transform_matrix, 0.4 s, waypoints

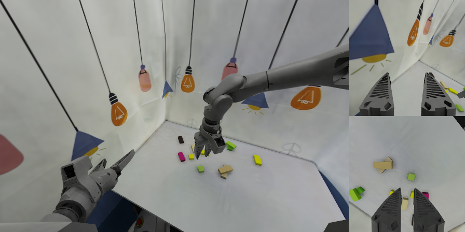R 296 -119 72, 11 3 -99, -29 96 0, 43. L 213 256 171, 93 -1 -38, 11 -95 30, 119. Base. Camera -117 24 588, 84 0 -55, -1 -100 -1
right matrix: -0.952 -0.287 0.105 0.296 -0.285 0.958 0.031 -0.119 -0.110 -0.001 -0.994 0.072; gripper: 0.043
left matrix: 0.358 0.112 0.927 0.213 0.322 -0.947 -0.010 0.256 0.876 0.302 -0.375 0.171; gripper: 0.119
base: 0.000 0.000 0.000

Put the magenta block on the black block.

right matrix: -0.935 -0.301 0.187 0.335 -0.296 0.954 0.053 -0.027 -0.194 -0.006 -0.981 0.058
left matrix: 0.359 0.112 0.927 0.213 0.322 -0.947 -0.010 0.256 0.876 0.302 -0.376 0.171
